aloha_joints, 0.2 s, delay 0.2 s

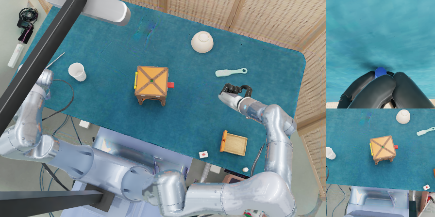R joints 34 -26 43 -88 -17 -47 -187, 447 -347 350, 82 -42 -38, -16 48 -86, 0, tips -15 94 102, -39 100 139, -39 76 93, -50 75 74, -64 75 60. L joints -57 -99 53 -63 -33 44 -34, 340 581 8, 58 -21 -79, 35 94 0, 14, tips 9 97 115, 33 107 145, 30 72 85, 43 78 70, 57 75 56. Camera 7 -193 1224, 28 10 -95, 34 -94 0
[-0.994, -1.732, 0.930, -1.096, -0.584, 0.774, -0.588, 0.13, 0.009, 0.097, 0.115, 0.033, 0.107, 0.145, 0.030, 0.072, 0.085, 0.043, 0.078, 0.070, 0.057, 0.075, 0.056, 0.588, -0.452, 0.742, -1.541, -0.304, -0.819, -3.269, 0.00, -0.015, 0.094, 0.102, -0.039, 0.100, 0.139, -0.039, 0.076, 0.093, -0.050, 0.075, 0.074, -0.064, 0.075, 0.060]

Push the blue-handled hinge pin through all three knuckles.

[-1.024, -1.698, 0.930, -1.162, -0.561, 0.785, -0.613, 0.00, 0.009, 0.097, 0.115, 0.033, 0.106, 0.145, 0.030, 0.072, 0.085, 0.043, 0.079, 0.070, 0.057, 0.075, 0.056, 0.587, -0.455, 0.744, -1.572, -0.281, -0.779, -3.216, 0.17, -0.016, 0.094, 0.105, -0.039, 0.100, 0.139, -0.039, 0.076, 0.093, -0.050, 0.075, 0.074, -0.064, 0.075, 0.060]
